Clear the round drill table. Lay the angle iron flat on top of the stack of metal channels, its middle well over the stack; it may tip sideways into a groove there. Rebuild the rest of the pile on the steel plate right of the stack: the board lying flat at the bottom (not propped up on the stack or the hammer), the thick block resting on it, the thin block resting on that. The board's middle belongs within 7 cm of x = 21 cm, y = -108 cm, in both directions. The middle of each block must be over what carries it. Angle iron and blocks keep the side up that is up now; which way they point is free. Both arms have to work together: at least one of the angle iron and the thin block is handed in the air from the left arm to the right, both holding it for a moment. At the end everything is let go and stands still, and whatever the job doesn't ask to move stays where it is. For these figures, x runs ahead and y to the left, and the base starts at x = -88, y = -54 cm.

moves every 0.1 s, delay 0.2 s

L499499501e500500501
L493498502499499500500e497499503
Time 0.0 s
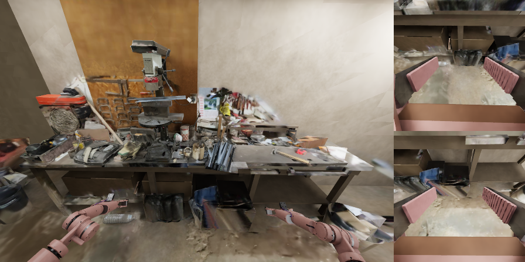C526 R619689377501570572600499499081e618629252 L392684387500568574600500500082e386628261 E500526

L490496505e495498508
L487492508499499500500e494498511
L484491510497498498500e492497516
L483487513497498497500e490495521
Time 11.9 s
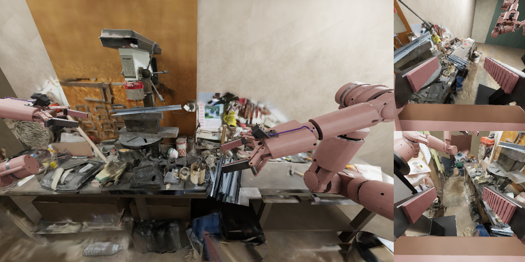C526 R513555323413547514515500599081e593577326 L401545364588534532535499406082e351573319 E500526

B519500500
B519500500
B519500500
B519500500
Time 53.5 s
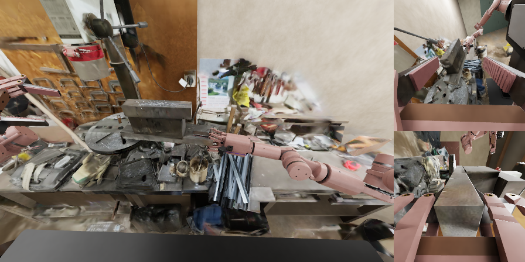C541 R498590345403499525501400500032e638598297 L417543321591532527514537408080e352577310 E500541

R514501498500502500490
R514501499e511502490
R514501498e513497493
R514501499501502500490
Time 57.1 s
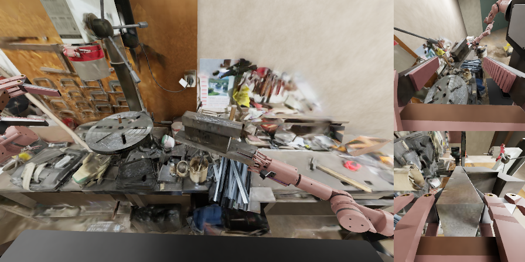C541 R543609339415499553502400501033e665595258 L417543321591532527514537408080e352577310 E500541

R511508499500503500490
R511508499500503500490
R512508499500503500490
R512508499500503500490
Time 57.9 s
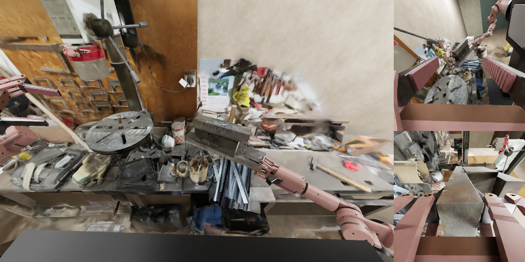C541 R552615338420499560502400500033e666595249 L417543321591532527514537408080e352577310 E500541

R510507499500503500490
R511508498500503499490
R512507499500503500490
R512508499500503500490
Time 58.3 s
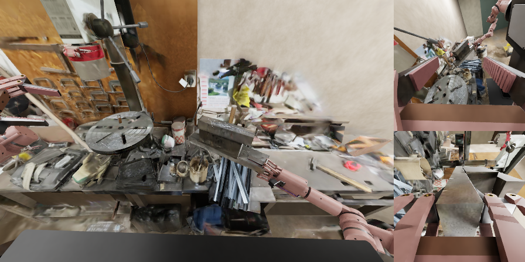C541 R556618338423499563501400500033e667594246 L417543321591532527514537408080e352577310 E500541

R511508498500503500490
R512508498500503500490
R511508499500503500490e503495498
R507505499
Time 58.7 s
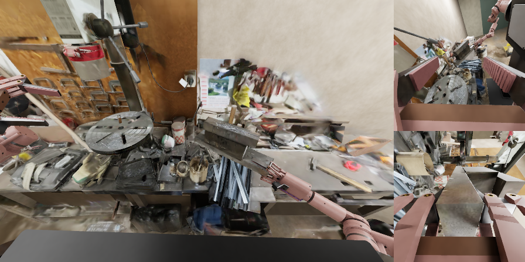C541 R561621338425499566502400500033e667593244 L417543321591532527514537408080e352577310 E500541

R507505499500502499490
R511507499501503500490
R512508498501503500490
R511508498500503500490
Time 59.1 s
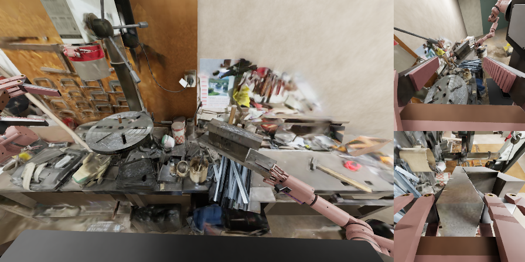C541 R566624337428498570502400499033e668592242 L417543321591532527514537408080e352577310 E500541

R511507498
R511508499500503500490
R511508499500503499490
R512507498500503500490
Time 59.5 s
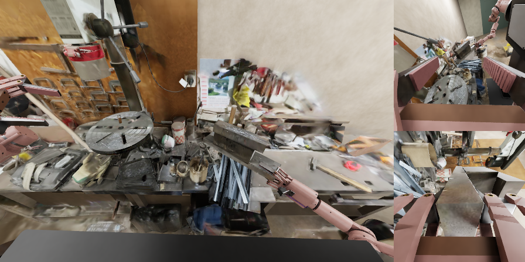C541 R570628337431498573501400499033e668592241 L417543321591532527514537408080e352577310 E500541

R508505499
R507505499500502500490
R510506499500503500490
R511508498500503500490
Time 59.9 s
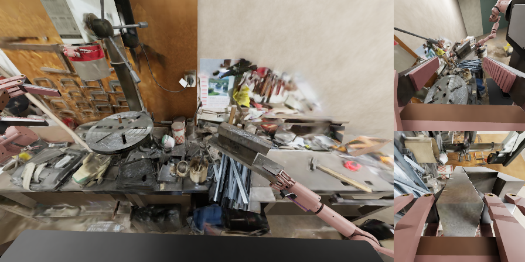C541 R575630336434498575502400499033e667592238 L417543321591532527514537408080e352577310 E500541

R511508498500503500490
R511507499500503500490
R511507499500503500490
R511508498500502499490
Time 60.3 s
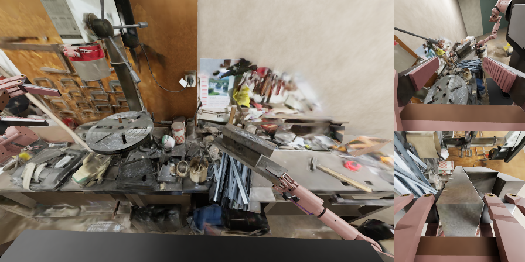C541 R580633336438499578502400500033e667592236 L417543321591532527514537408080e352577310 E500541

R511508498500502499490
R508505499
R508505499500502500490
R510506498501503500490
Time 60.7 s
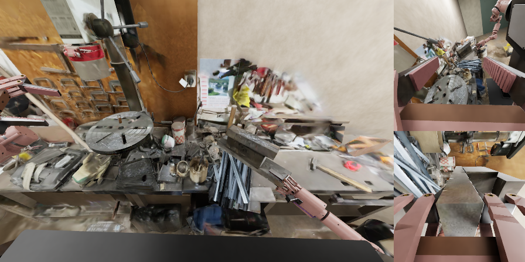C541 R584637335441499580501400500033e666592235 L417543321591532527514537408080e352577310 E500541

R511507498501503500490
R511508499500503500490
R511508499500503500490
R512508498500503500490
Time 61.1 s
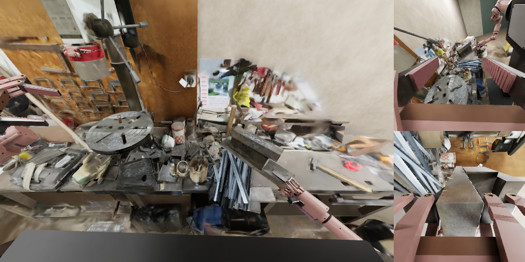C541 R589640335444499583501400499033e665593233 L417543321591532527514537408080e352577310 E500541

R511507498500503500490
R511507498500503500490
R507505499
R507505499500502500490
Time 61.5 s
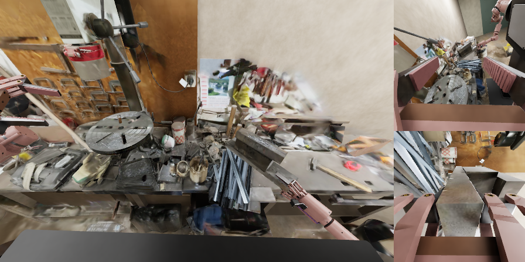C541 R593643334448499585501400499033e664594232 L417543321591532527514537408080e352577310 E500541

R510506498500503500490
R511508498500503500490
R511507499500503500490
R511507499
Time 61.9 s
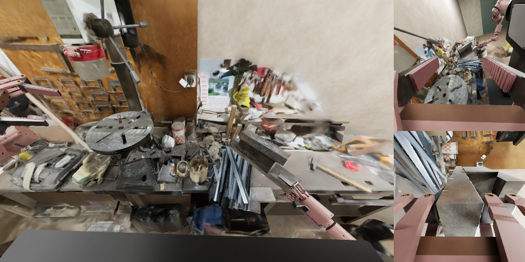C541 R598646333452499588501400500033e663595230 L417543321591532527514537408080e352577310 E500541

R511507498501502500490
R511508498501503499490
R511507499500503500490
R507504499
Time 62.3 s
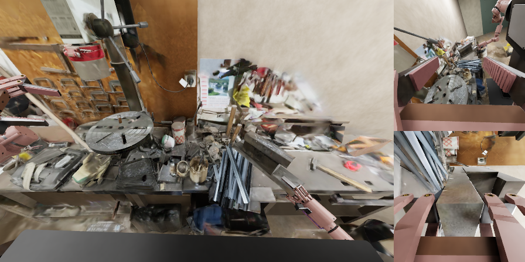C541 R602649333455499589501400499033e662596230 L417543321591532527514537408080e352577310 E500541

R507505499500502500490
R510507499500504500490
R511508499500504500490
R510508499500503499490e497503501
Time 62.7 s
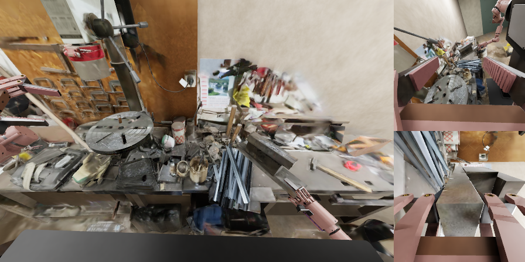C541 R607652333459499591501400499033e660598229 L417543321591532527514537408080e352577310 E500541

R510508499500503500490
R510508499500503500490
R511508499500503500490
R511507498501503500490
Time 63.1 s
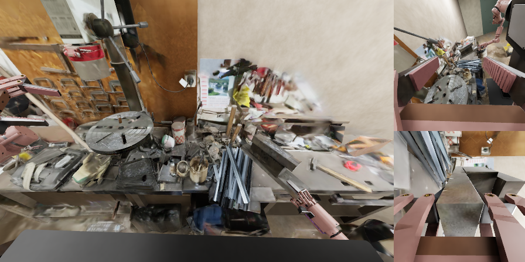C541 R612656332464499593501400500033e658600228 L417543321591532527514537408080e352577310 E500541

R507505499
R506506500500503500490
R508507499500504500490
R509509499500504500490
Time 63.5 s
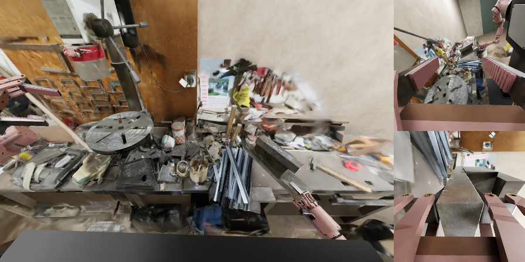C541 R616659332468499595501400499033e656602228 L417543321591532527514537408080e352577310 E500541

R508509500500504500490
R508509500500504500490
R508509500500505500490
R508510500500505500490
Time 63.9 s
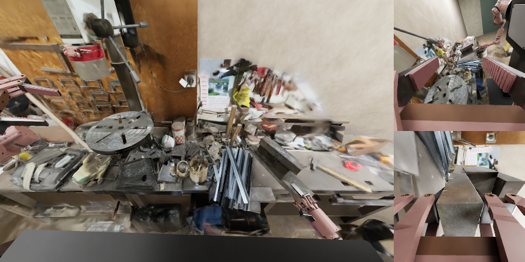C541 R620663332475499597501400499033e652605227 L417543321591532527514537408080e352577310 E500541

R508510500500505499490
R508510500501505500490
R507510500501505500490
R507510501500505500490
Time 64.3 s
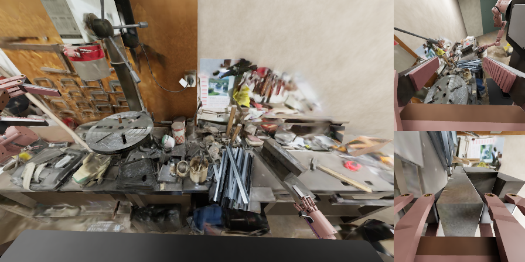C541 R623667332482499598501400499033e648608226 L417543321591532527514537408080e352577310 E500541

R507509500500505500490
R507510500500505500490
R507510501500505500490
R506510501500504500490
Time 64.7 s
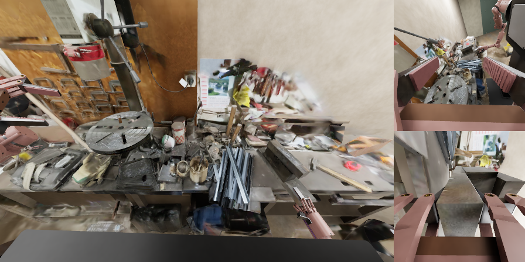C541 R627671332489499599501400499033e643612227 L417543321591532527514537408080e352577310 E500541

R505510500500504499490
R502506500
R501505500
R502507500501501500490
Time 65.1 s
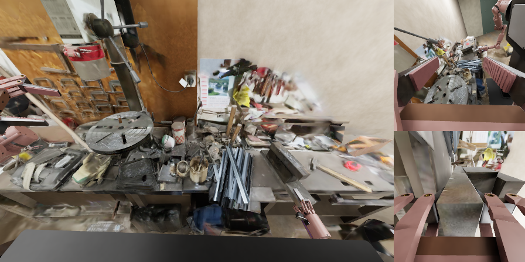C541 R629676332496499600500400499033e638616228 L417543321591532527514537408080e352577310 E500541

R501505500
R499505500
R500506500
R500506500
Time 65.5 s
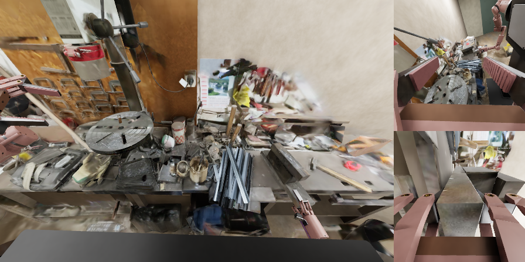C541 R630678332497499600501400499033e634618231 L417543321591532527514537408080e352577310 E500541

R499505500
R499505500
R499505500
R499504500
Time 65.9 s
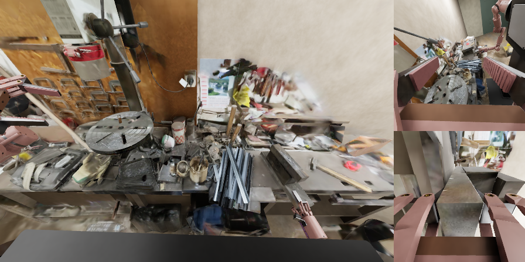C541 R630681332497499600500400499033e631620233 L417543321591532527514537408080e352577310 E500541

R499503500
R500503500
R499503500
R499503500
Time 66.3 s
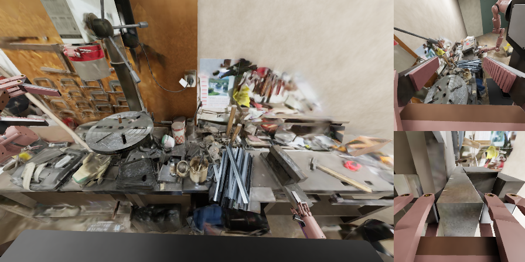C541 R630683332497499600500400499033e628622236 L417543321591532527514537408080e352577310 E500541

hold
R499501500e502499500
R499502500499500500490
R500502501e502499498
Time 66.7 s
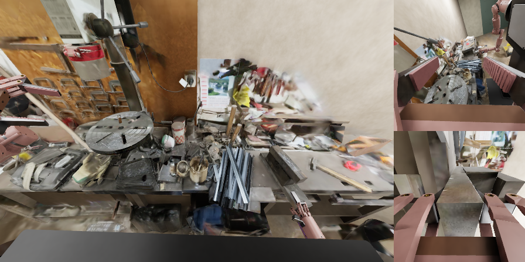C541 R630684332497498600500400498033e626622238 L417543321591532527514537408080e352577310 E500541

R501501499
R499501499
R499502500
R500502500
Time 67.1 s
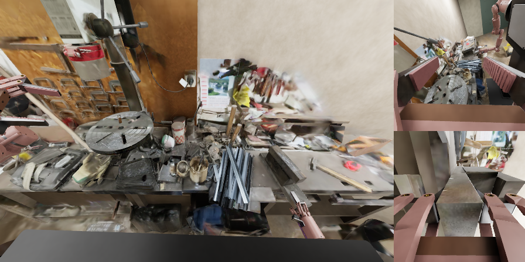C541 R630685332497499600500400499033e626622239 L417543321591532527514537408080e352577310 E500541

R500503500
R500503499499500500490
R499501500e506498495
R500502499
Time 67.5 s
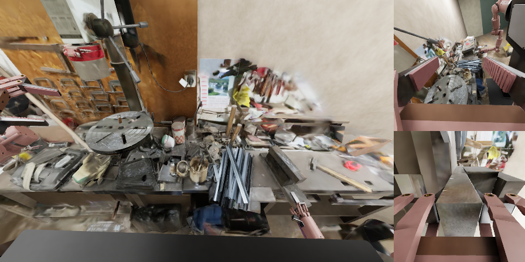C541 R630685332498499600500400499033e624623240 L417543321591532527514537408080e352577310 E500541

R500503499
R500503499
R499502500e505498496
Re507497494
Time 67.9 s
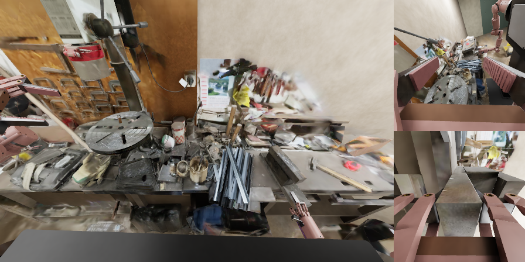C541 R630685333497499600500400499032e624623241 L417543321591532527514537408080e352577310 E500541

Re507497493
Re507497493
Re507497493
R500501499499500500525e508497494
R500500499499500500525e507497494
R500500499499500500521
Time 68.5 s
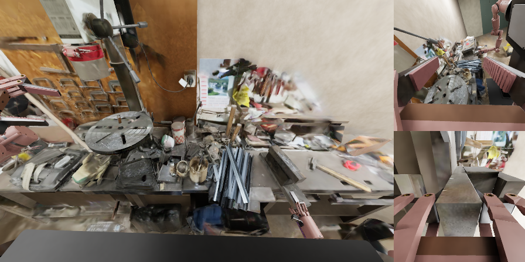C541 R630685333498499600500400499033e624623241 L417543321591532527514537408080e352577310 E500541

R501501499500500499505
Re499500501
hold
hold
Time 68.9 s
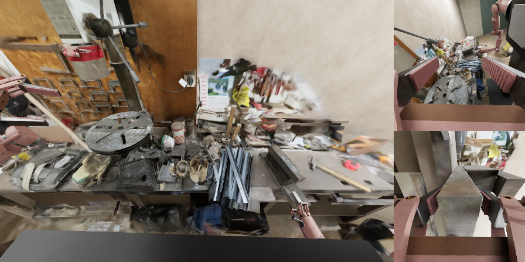C541 R631685333498499600500400499055e624623241 L417543321591532527514537408080e352577310 E500541

R500500498
R500500495
R500500492e503498494
R500500489
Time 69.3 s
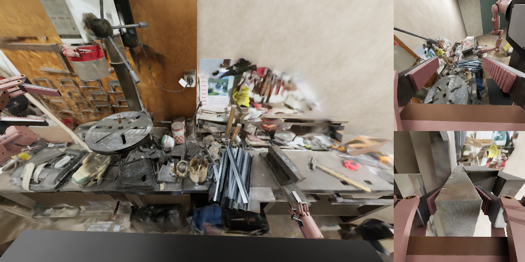C541 R630685332498499600500400499055e624623240 L417543321591532527514537408080e352577310 E500541

R500500487500500500526
R501500486499500500526
R501501486499500500517
R501500485e493502498
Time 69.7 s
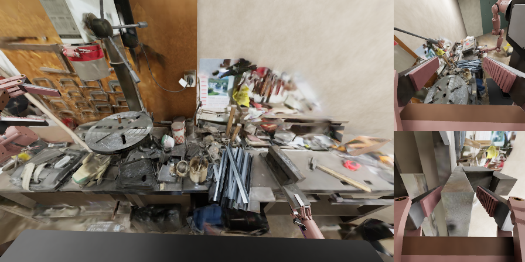C541 R630685327498499600501400499078e624623238 L417543321591532527514537408080e352577310 E500541

R500501486
R501501486e491503501
R501500487
R500500487
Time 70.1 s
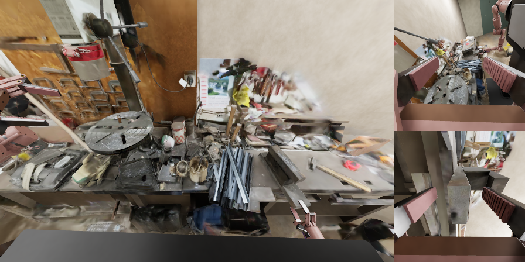C541 R631685321498499600500400499080e624622235 L417543321591532527514537408080e352577310 E500541

R500500490e489504504
R500500492e489504505
R500500490e486504506
R500501493e486505508
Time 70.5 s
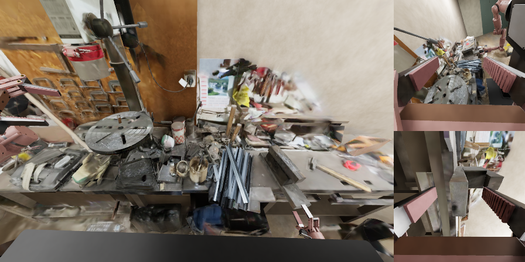C541 R631685317498499600500400499080e623622234 L417543321591532527514537408080e352577310 E500541

R499500494e487504507
R499499493e488503503
R500500494e488504503
R500499494e489503503
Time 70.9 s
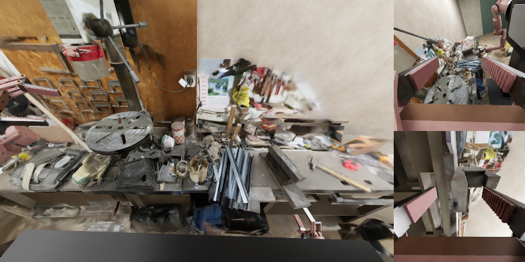C541 R630685313498500600500400500080e621623234 L417543321591532527514537408080e352577310 E500541

R500497494e491502500
R499497494e492502497
R501498495
R500495495
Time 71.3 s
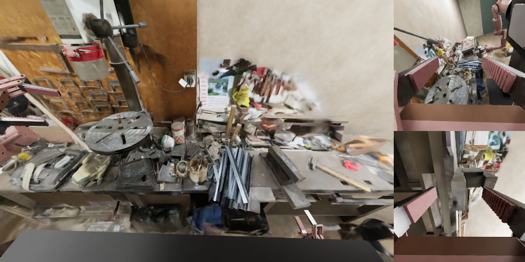C541 R630685311498500600501400500080e619623234 L417543321591532527514537408080e352577310 E500541

R500492493
R500491492e536485469
R500491493e539484468
R501492493e525490480
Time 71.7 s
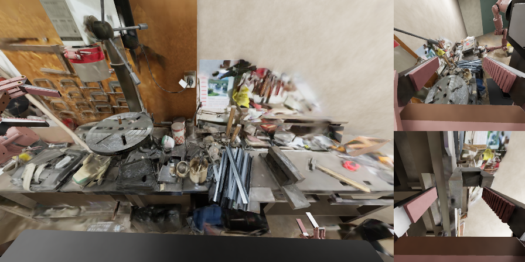C541 R630683308498499600500400499080e621622230 L417543321591532527514537408080e352578310 E500541

R501495496e514496488
R501498498e510498491
Re507500494
Re507501495
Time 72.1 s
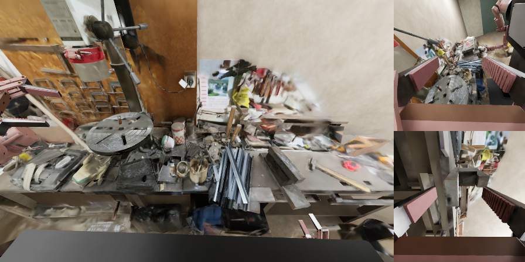C541 R630681306498500600501400500080e628618224 L417544321591532527514537408080e352578310 E500541

Re508500494
Re507500494
Re507500494
Re508500494
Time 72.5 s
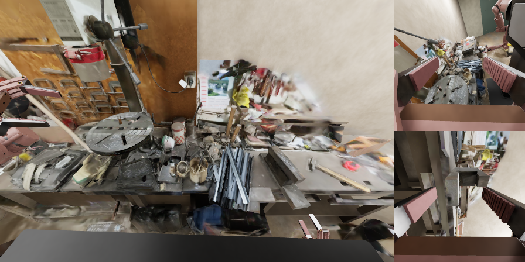C541 R631682306498500600500400500080e628618224 L417544321591532527514537408080e352578310 E500541

Re508500494
Re508500494
Re508500494
Re508500493
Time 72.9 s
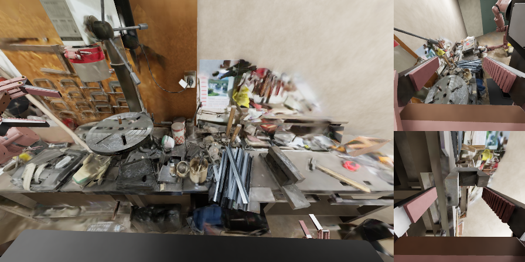C541 R631681306498500600500400500080e628618224 L417544321591532527514537408080e352578310 E500541

Re508500493
Re508500494
Re508500494
Re508500493
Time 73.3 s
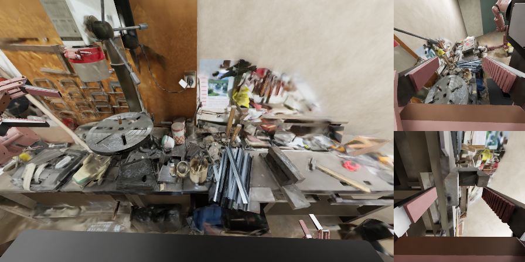C541 R631681306498500600500400500080e628618224 L417544321591532527514537408080e352578310 E500541

done
